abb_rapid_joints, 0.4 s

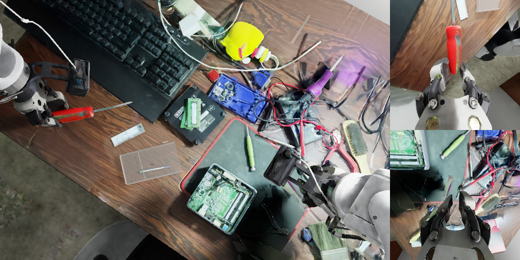R joints -14 -45 1 -97 -38 -33 51, 426 -115 83, 14 34 -93, 99 1 15, 15. L joints 54 1 -29 -108 15 -33 -48, 252 391 88, -4 -29 -96, -74 -63 23, 25. Camera 221 20 894, 20 13 -97, 54 -84 0
T_ROB_R: MoveAbsJ [-13.8,-44.8,0.7,-96.8,-37.6,-32.6,51.0], vmax, fine, tool0;
T_ROB_R: g_MoveTo 14.8;
T_ROB_L: MoveAbsJ [54.0,1.2,-29.2,-108.3,14.6,-33.3,-48.0], vmax, fine, tool0;
T_ROB_L: g_MoveTo 25.4;

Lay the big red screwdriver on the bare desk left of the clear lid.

T_ROB_R: MoveAbsJ [-13.6,-47.9,0.5,-91.5,-30.0,-27.0,58.8], vmax, fine, tool0;
T_ROB_R: g_MoveTo 14.0;
T_ROB_L: MoveAbsJ [56.4,6.7,-25.5,-106.3,26.6,-35.2,-35.9], vmax, fine, tool0;
T_ROB_L: g_MoveTo 0.0;
